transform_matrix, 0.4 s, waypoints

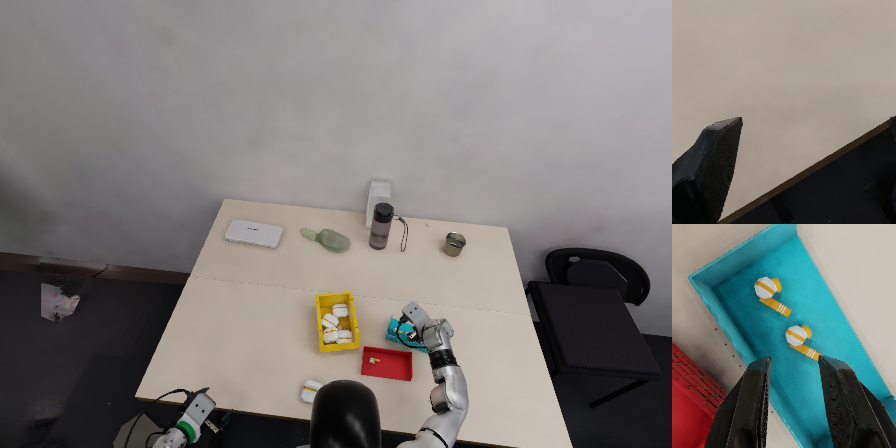R 388 -223 49, 36 24 -90, 63 -77 5, 27. L 173 319 56, 75 -39 -53, -55 -82 -18, 82. Camera -85 33 1073, 66 -1 -75, 3 -100 3
right matrix: 0.683 0.633 0.364 0.388 0.588 -0.772 0.241 -0.223 0.433 0.049 -0.900 0.049; gripper: 0.027
left matrix: 0.367 -0.547 0.752 0.173 -0.426 -0.818 -0.387 0.319 0.827 -0.179 -0.533 0.056; gripper: 0.082

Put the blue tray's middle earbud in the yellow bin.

right matrix: 0.676 0.640 0.365 0.404 0.608 -0.765 0.213 -0.220 0.415 0.078 -0.906 0.014; gripper: 0.026
left matrix: 0.367 -0.547 0.752 0.173 -0.426 -0.818 -0.386 0.319 0.827 -0.179 -0.533 0.056
